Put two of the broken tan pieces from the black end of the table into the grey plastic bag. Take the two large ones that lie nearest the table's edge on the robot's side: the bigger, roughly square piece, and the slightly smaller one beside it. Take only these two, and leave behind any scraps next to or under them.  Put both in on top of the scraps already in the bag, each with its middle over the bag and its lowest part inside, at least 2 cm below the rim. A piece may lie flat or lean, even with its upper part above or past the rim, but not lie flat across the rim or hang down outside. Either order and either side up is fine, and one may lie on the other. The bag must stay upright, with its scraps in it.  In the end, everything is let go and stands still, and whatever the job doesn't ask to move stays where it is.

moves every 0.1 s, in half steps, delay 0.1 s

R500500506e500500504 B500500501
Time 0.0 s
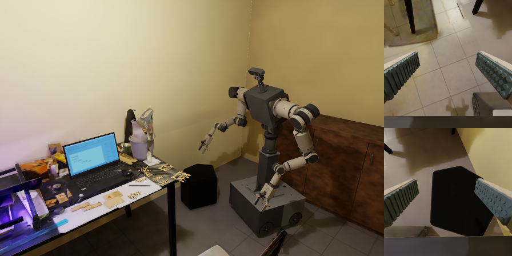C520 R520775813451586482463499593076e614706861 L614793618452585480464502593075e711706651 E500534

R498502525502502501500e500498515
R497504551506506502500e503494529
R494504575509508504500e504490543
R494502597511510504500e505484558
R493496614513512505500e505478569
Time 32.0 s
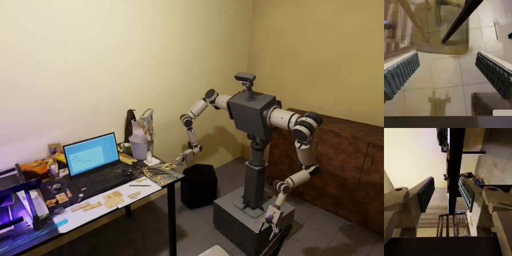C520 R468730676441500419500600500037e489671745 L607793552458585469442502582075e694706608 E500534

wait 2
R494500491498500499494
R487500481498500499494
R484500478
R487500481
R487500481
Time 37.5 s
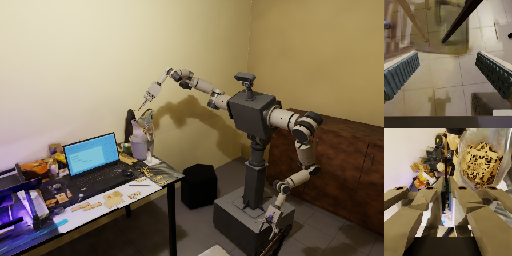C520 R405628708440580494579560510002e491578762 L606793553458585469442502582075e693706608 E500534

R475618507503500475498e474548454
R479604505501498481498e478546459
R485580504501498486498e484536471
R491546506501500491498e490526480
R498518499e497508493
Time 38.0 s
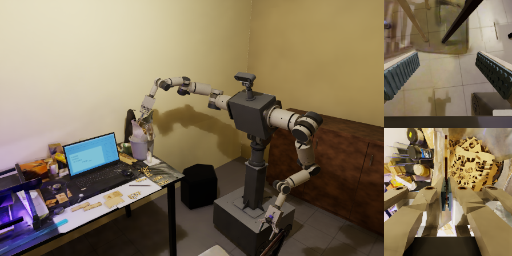C520 R400654709456590495589544511002e485589752 L607793552458585469442502582075e694706608 E500534

hold
hold
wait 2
R500512500
R501524498497500500498
R500522500
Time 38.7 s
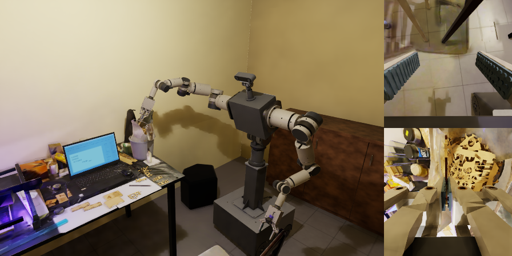C520 R400657709457590494589544511002e485590751 L607793552458585469442502582075e694706608 E500534

R499510502500502500516e505498489
R500502500500502500516e508496486
R499496502502500501512
hold
hold
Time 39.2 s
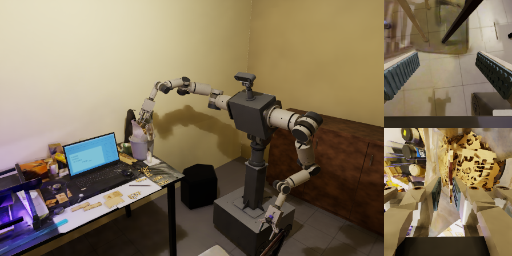C520 R400659709457590495589544511016e485589752 L607793552458585469442502582075e694706608 E500534

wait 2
R506488499
R512474501
R522456501
R529442501498500503500
R537424497498500513540
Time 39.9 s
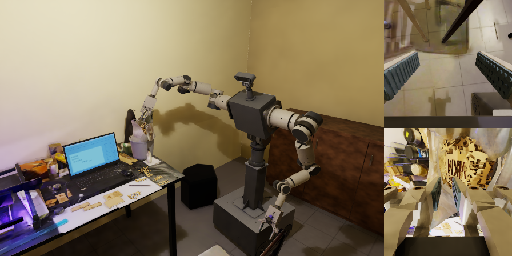C520 R404652709456590494589544511017e488585754 L607793552458585469442502582075e694706608 E500534

R545410493499500519540e553430536
R543412492499500519540e558436529
R539418494498500520528
R522456496497500510515
R504490501499500502506
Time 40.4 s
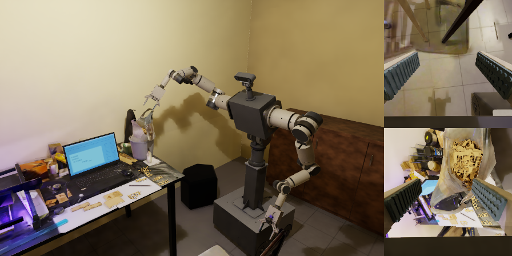C520 R414631707443582493581558510072e500570762 L607793552458585469442502582075e694706608 E500534

hold
hold
hold
hold
hold
